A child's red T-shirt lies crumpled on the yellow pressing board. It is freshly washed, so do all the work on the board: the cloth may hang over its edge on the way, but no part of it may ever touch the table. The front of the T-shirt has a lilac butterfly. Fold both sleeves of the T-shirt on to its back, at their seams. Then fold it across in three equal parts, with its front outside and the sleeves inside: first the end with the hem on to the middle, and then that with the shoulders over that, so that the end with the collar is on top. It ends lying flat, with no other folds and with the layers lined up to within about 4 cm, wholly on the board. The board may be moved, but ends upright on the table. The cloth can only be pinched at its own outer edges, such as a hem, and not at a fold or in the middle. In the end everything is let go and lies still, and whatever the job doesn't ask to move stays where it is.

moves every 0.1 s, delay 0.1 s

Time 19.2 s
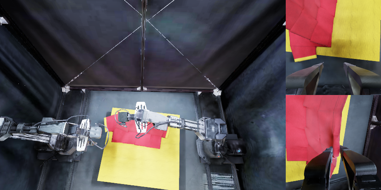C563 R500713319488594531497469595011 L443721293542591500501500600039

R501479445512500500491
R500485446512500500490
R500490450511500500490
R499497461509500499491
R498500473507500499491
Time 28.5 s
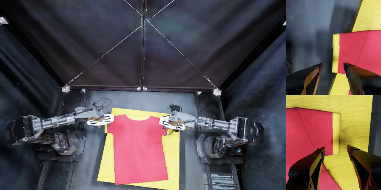C563 R547753314500600500597500475040 L444754319499600501401499485039

hold
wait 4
R501503500501498501500 L501503500
R502505502 L501506500499499500500
R502506502 L501507500
R501505502 L501509500
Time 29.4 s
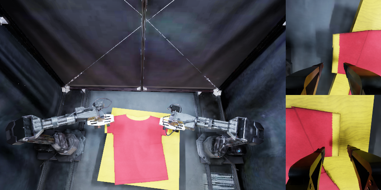C563 R548755314500600500597500477040 L444754319499600500401499485039

R501507502 L500510500
R500506502 L500508500
R501507501 L500509500
R501508501 L500510500
R501507501 L500509500
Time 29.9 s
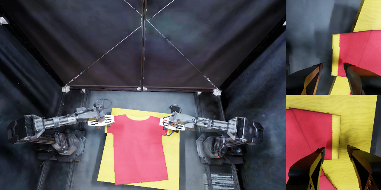C563 R548757314500600500597500477040 L444757319499600500401499485039

R500507501 L500509500
R500509502 L499510500
R501508501 L500509500
R500500500 L500500500500500500500
R500500500 L500500500
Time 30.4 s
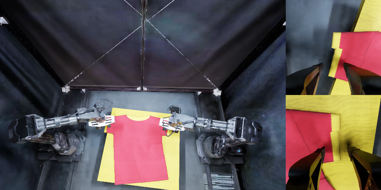C563 R547759315499600500597501477040 L445759319500600500401500485039

R501500500 L500500500
R501499500
R500498500
R500497501
R500497501
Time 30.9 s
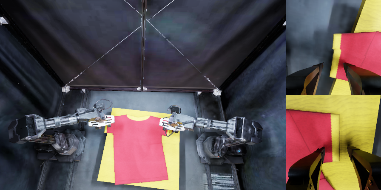C563 R548759315499600500597501478040 L444759319500600500401500484039

R499497501 L500500501
R499497500
R498496501500500501460 L501498500500500500460
R498495501500500501460 L501498500500500499460
R498495501500500501474 L501498500500500499475
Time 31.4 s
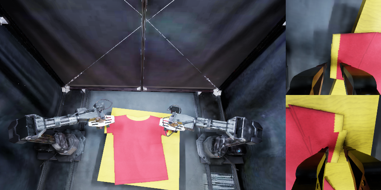C563 R548759314500600500597500478020 L444759319499600500401499484018

R497496501500500501488 L502498500500500499490
R497496500500500502488 L502498500500500499490
R495496502501500502488 L501498500500500499490
R496496501 L502498500
R496496502
R497497501
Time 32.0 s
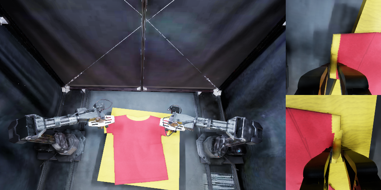C563 R548759314501600499597499478013 L444759319499600500401499484011

R498498501 L501498500
R499498501
hold
hold
hold
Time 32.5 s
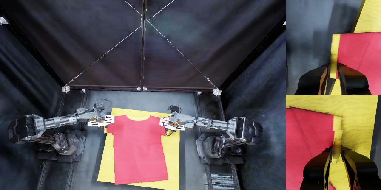C563 R548758315500600500597500478013 L444759319500600500401500484011

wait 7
R497491500502499492490
R494481500504498485490
R489473498505495474490
R485468498506494467490
R479469498505493465490
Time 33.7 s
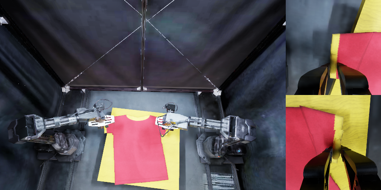C563 R544750316519598505596482479012 L444758319500600500401500484011

R474472498504492464490
R469482499502491469490
R466491499500490473490
R469502499498491481490
R474510498498492485490
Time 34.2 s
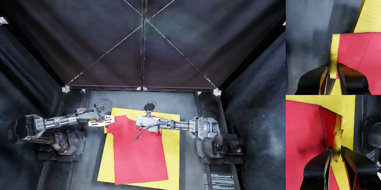C563 R531742316559579513580441490012 L444758319500600500401500484011

R482511498498493491490
R489510498498495494490
R495505497499497497490
R498501497
R500498497501499499529
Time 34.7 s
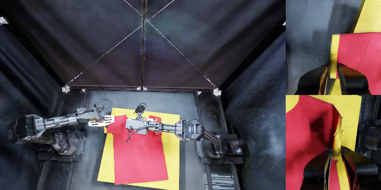C563 R524746316567573515574433498012 L444758319500600500401500484011

R501498497501499499529
R501498497500499499522
R501498497500499499505
R501498498
hold
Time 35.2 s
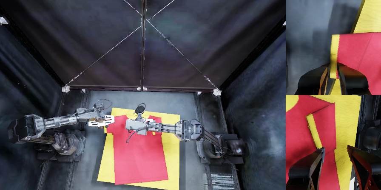C563 R524746316567573515574432498040 L444758319500600500401500484011

hold
R492496498500499507500
R483492497499498514500
R475483486495491519500
R472472477493485521500
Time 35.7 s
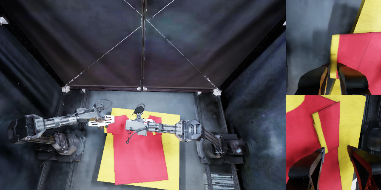C563 R521746315561577516578438501040 L444758319500600500401500484011

R473469461488476518500 L504490500503501507490
R476469451486470513500 L507481500506502515490
R480473446485467511500 L512472498507505525490
R483477444485466510500 L516466499508506532490
R486482443485466510500 L522468499508507536490
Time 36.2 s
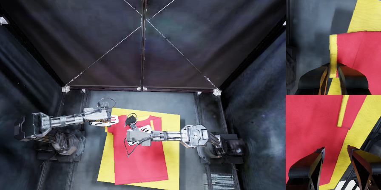C563 R511737297538591519579458545040 L448751319480598507403481487011

R487485441486466510500 L527471498507507537490
R491490439486466509500 L531482498505507534490
R494496437486465509500 L534489498503508531490
R499505436486464508500 L532501498501508524490
R502511436487465508500 L528509498500507519490
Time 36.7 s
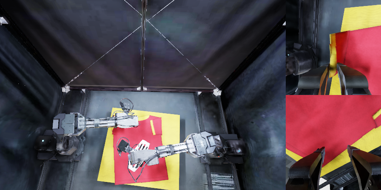C563 R506735271518597514545479587040 L461742319437575518423437495011

R505521439488467508500 L519511498499505512490
R507529441488468508500 L511509499499504507490
R507533452490475507500 L505504500500502503490
R507534462492481506500 L502500499
R505525477495488504500 L501497499501501500531
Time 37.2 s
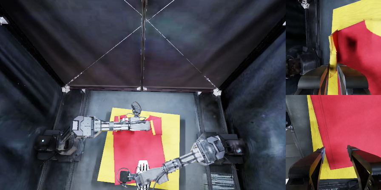C563 R508748246504600504500496600040 L468747319427566521433426501011

R504518487496493502500 L500497499501501500531
R502506493497497502500 L507491498500501493522
R502503497 L515485499500501486500
R501499498 L517473496498503481500
R501498498 L514462495497505480500
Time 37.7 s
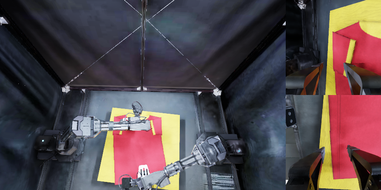C563 R508754242501600501492499600040 L471746319433571521428431502039

R502498498 L502461490492512482500
R501497498 L493466486488519483500
R501497498 L483476482486526484500
R501498499 L478484479485529484500
R500498500 L476488479486531483500
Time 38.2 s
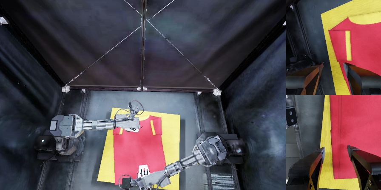C563 R509754241500600500492500600040 L470733314459589522417454532039

L475489479487532482500
L475490478489533482500
L475491477490534482500
L484496484494522489500
L492499492497509495500
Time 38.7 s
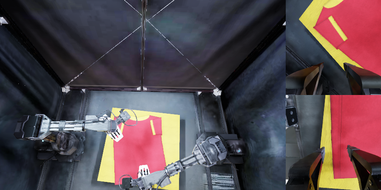C563 R509754241500600500492500600040 L460728306493598517437483576039

L497503497
L499502499
L500502499
L499502499
hold
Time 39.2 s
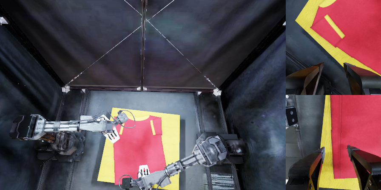C563 R509754241500600500492500600040 L458728304496599515440486579039

hold
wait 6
L492497492498512493500
L482492485497524486500
L477488480497531481500
L476488479498533480500
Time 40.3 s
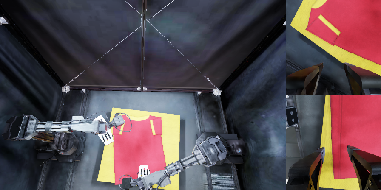C563 R509754241500600500492500600040 L454726301509599512455493589039

L476488481499531481500
L478488481500528482500
L484491486500520486500
L490493489500514490500
L496498493500507496500
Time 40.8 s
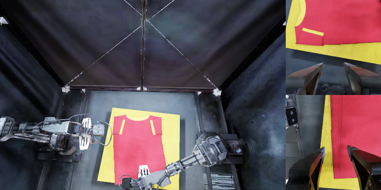C563 R509754241500600500492500600040 L444720294540592502496500600039

L500502496500503499500
L501504497
L502503499
L502503499
L503503499
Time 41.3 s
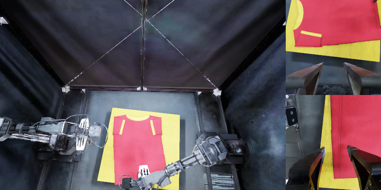C563 R509754241500600500492500600040 L443719293543590500500500600039

L502502499
L502502499
hold
hold
hold
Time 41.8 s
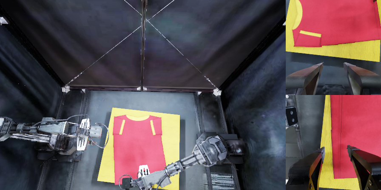C563 R509754241500600500492500600040 L444720293542591500500500600039

hold
R501502498
R501505497
R501507497501500499500
R502509497
R501510498
R501512499
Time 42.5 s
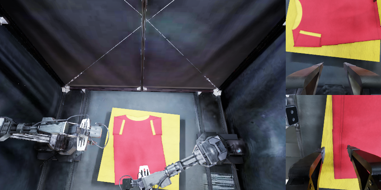C563 R509754241500600500491500600040 L444720293542591500501500600039

R499513500
R500515500
R501515500
R500516500
R501517500
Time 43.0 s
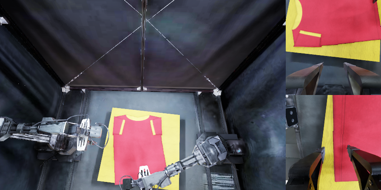C563 R509757241500600500491500600040 L444720293542591500501500600039

R500516500
R501516500
R500516500
R501515500
R501515500
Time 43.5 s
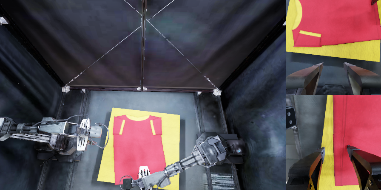C563 R509759241500600500491500600040 L444720293542591500501500600039

R500500500500500500500
R500500500
R500500500
hold
R500501500500500500460
R500500500500500500460
R500499500500500500474
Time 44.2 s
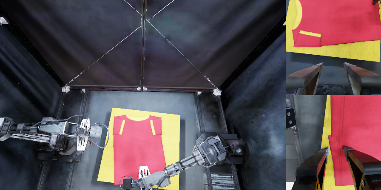C563 R509759240499600500491500600019 L444720293542591500501500600039

R500499500500500500490
R499500501500500500490
R500501500500500500490
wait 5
R499487503497501500490
R498474505493501500490
R496457513489501500490
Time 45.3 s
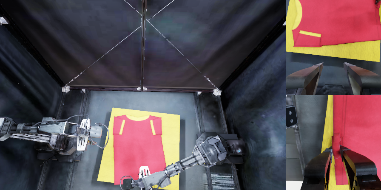C563 R510758240500600498490502600011 L444720293542591500501500600039

R493446519486503500490
R492443527484503500490
R492445531483503500490
R491450538482503501490
R491455543481502501490
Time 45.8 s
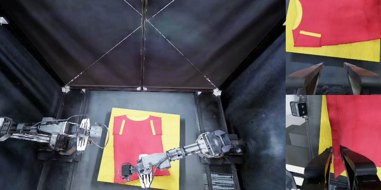C563 R509738250503597477493523597011 L444720293542591500501500600039

R492463548481502501490
R492470552481502500490
R492479554480502501490
R491489556479502500490
R490505556478502499490
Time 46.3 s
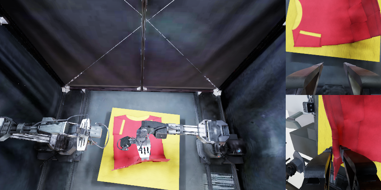C563 R507725272502587451495549587011 L444720293542591500501500600039

R491514554478502499490
R492523551480502499490
R492530548482502500490
R492535541484502500490
R493536535485501500490
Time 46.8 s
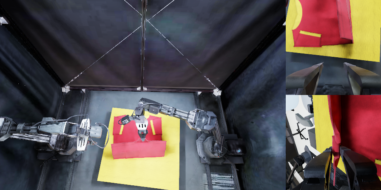C563 R504734294501570428499572570011 L444720293542591500501500600039

R495534526488500501490
R496532521490500501490
R497523515493500501490
R497517511494500501490
R497508507496500501490
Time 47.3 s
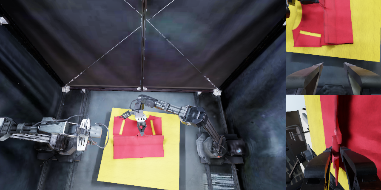C563 R503747303501560420500580560011 L444720293542591500501500600039

R498504505497500501490
R498501503498500501530
R498501504498500502530
R498500504498500502523
R498500503498500501505
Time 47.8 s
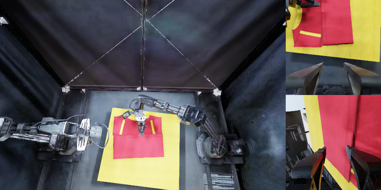C563 R503749304501558419500581558038 L444720293542591500501500600039

R499500504
R499500502
hold
R500497509507500501500
R499495520515500500500
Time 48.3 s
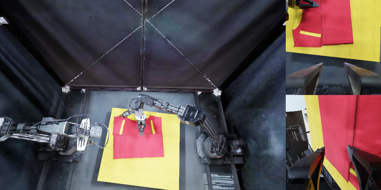C563 R503749305500558418499582558040 L444720293542591500501500600039

R499490531524499501500
R498484537530499501500
R498481538535497503500
R498483537537495503500
R499491535538493504500
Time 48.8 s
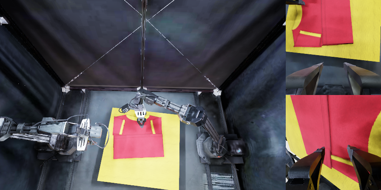C563 R503747320503584445497555584040 L444720293542591500501500600039

R499499533538491505500
R500507531534491505500
R502515528529491503500
R502515520521493502500
R503512512514496501500
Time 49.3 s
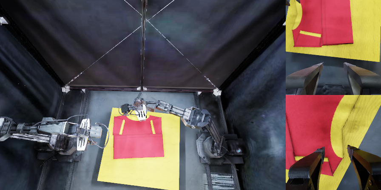C563 R503752335502600491484510598040 L444720293542591500501500600039

R502503504508498501500
R501498500504499501500
R500494497
R500495497
R500494497
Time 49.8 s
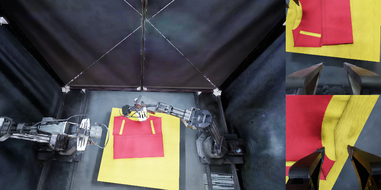C563 R503755338502600498482502598040 L444720293542591500501500600039

R500494496
R500495497
R500498498
hold
hold
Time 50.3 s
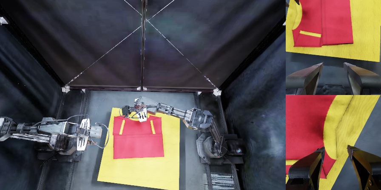C563 R503754337501600500480500598040 L444720293542591500501500600039

hold
R500502498
R500505497
R500506497
R500507498
R499508499
R500507499
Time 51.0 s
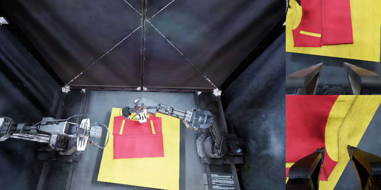C563 R503756336501600500480500598040 L444720293542591500501500600039

R501508500
R500510500
R500508500
R500510501
R500511500
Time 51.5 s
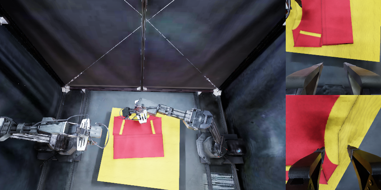C563 R503758336500600500480500598040 L444720293542591500501500600039

R500511500
R501512500
R501515500
R501515500
R500500500500500500500
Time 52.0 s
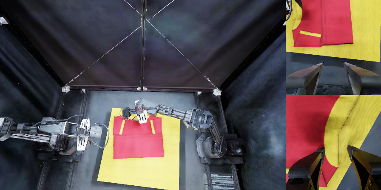C563 R503759336499600501480499598040 L444720293542591500501500600039

R500500500
hold
hold
R500501500500500500460
R500501500500500500460
R501501502500500500475
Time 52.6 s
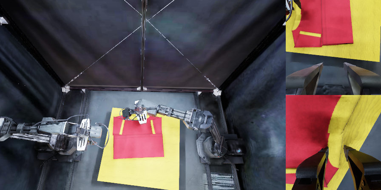C563 R503759336499600501480499598019 L444720293542591500501500600039

R501501501500500500490
R501501502500501500490
R501501501500500500490
hold
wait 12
R500487498504501497490
